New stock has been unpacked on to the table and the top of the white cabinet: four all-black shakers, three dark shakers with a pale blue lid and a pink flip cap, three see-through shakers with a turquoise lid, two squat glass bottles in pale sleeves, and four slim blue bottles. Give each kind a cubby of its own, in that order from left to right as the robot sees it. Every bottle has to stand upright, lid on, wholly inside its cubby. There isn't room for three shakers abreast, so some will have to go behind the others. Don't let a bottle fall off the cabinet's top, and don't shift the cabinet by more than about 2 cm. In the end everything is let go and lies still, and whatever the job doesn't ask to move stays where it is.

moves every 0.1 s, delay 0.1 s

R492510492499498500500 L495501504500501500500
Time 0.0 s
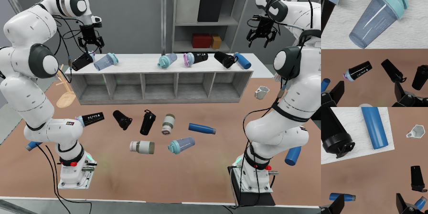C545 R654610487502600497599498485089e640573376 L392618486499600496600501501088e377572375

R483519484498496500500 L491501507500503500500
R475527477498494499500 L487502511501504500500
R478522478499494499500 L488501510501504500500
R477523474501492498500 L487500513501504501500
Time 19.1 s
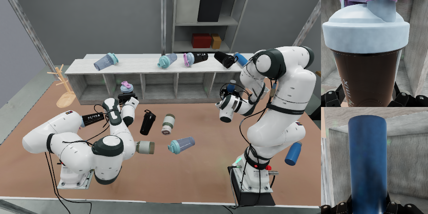C545 R640692493535499594406500535052e629579391 L435706484484525596599499517077e447656321

L499499497
L499502498
L498503499
L497504500
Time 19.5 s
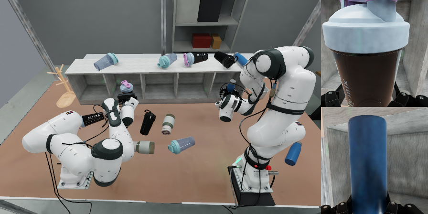C545 R640691494535499594406500535052e629579391 L435704484485523596599500515077e447658319

L498504500
L498504500
L498504500
L499504500
L500504499
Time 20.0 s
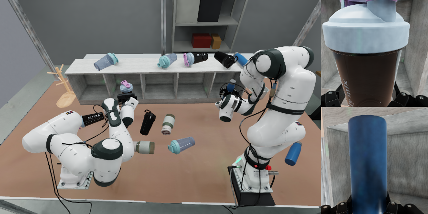C545 R640691494535499594406500535052e629579391 L435704484484523596599500516077e447658319

L500504499
L501504499
L501504499
L501504499
L501503500
hold
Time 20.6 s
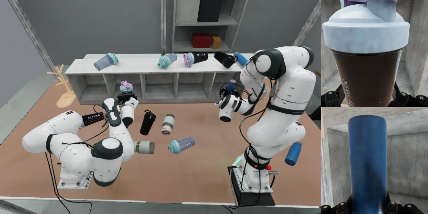C545 R640691494535499594406500535052e629579391 L435705484484524596599500517077e447657319

hold
hold
hold
L502499501
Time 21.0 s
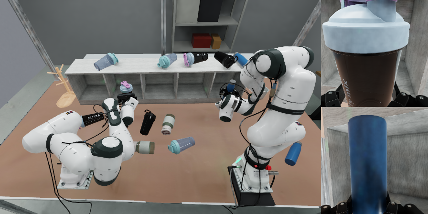C545 R640691494535499594406500535052e629579391 L434706484483525595599500517077e447656320

L502499501
R505500512 L499499516
R510500525 L497500531
R510501527499500499490 L496500532
R512502534 L496500541
R513505538 L496500544
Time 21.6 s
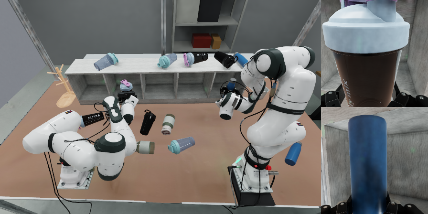C545 R642690499536499593407501536052e630580392 L433706490482526595598500518077e450656327

R513506540 L497500545502503500490
R514507543 L497500548502503500490
R514508545 L497501550502503500490
R513508545 L497501548502503501490
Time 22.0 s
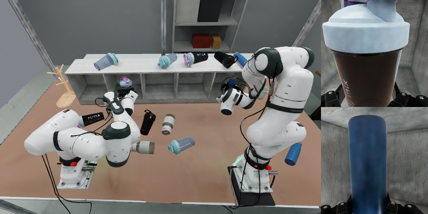C545 R646690509536500593407501536052e632582396 L430706502482526595598499519077e454655342

R513508545 L498501549502503501490
R513508546 L498502549502503502490
R513508544 L499502548502503502490
R513509544 L499503549503503502490
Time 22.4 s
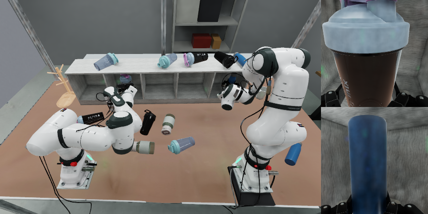C545 R651690521537500593407501537052e633585401 L428706516482527595598499519077e455655357

R512509542 L499504548503504502490
R510509539 L500505545503504502490e492516544
R507509530e494516518 L501505535503504502490e493515533
R505509525e492515516 L502507529503503501490
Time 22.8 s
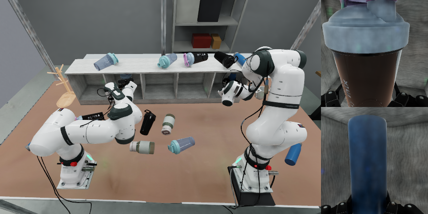C545 R655691531537500593407501537052e634589406 L426705530482527595598500519077e454655370

R503509521 L503510522503503500490
R500508519 L504510519503503499490
R498508518 L503510516503502500490
R498508515 L503510513503502500490
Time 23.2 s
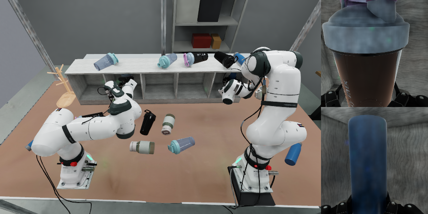C545 R658692536537500593407502537052e634592409 L425706537482527595598500518077e452655378

R498509512 L502512511503502500490
R498510510 L502514509503502500490
R497509508e488509508 L502513506503502500490
R497510507e487510508 L502515504503502501490
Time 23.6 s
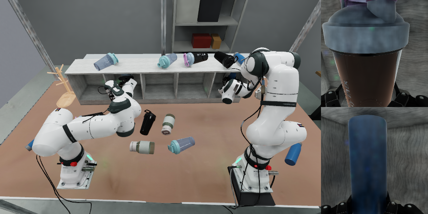C545 R658694538537500593407502537052e634594411 L425707540483527595598500518077e452655381

R496511506 L503516502503502500490
R495510506502498502490 L503515501504502500490
R496509505502498502490 L503513501504501500490
R497506505 L502510501504501500490e498520500
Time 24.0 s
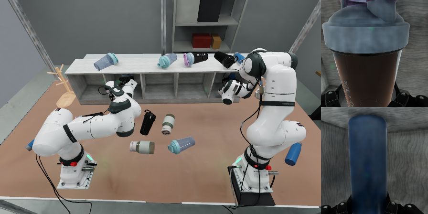C545 R658696539537501593407503537052e632595412 L425709540483528595598501517077e451657382

R498504504 L502509501504501500490e498518500
R498504504 L501509501503501500490
R497504504 L501509501
R497504504 L501506501
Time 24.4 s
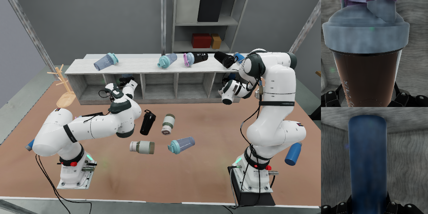C545 R658696539537500593407502537052e632596413 L425710540483526595598500517077e451658382

R497503503 L501505501
R497503501 L501505500
R498503500 L500505500
R499503499 L500505499
